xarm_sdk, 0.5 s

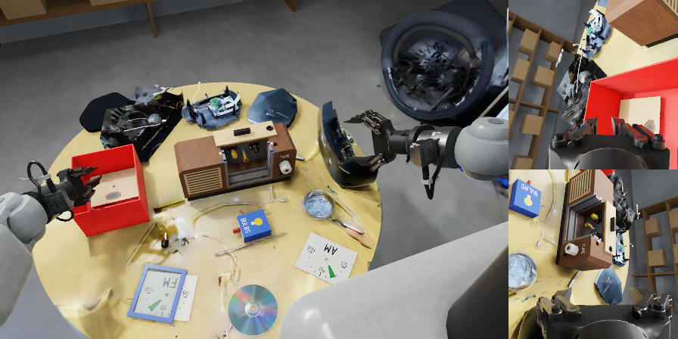R 473 -207 256, 74 32 -60, 62 3 78, 88. L 667 389 145, 74 -41 -54, -63 -13 -77, 24. Camera -6 195 891, 58 -20 -79, -33 -94 0
right.set_servo_cartesian([472.5, -207.3, 256.4, 127.3, -10.2, 105.6])
right.set_gripper_position(841)
left.set_servo_cartesian([667.2, 388.6, 144.5, -125.0, -20.6, -105.1])
left.set_gripper_position(226)

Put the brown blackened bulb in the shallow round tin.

right.set_servo_cartesian([472.4, -207.3, 256.1, 127.3, -10.2, 105.6])
right.set_gripper_position(847)
left.set_servo_cartesian([627.4, 387.7, 197.5, -114.1, -24.7, -104.6])
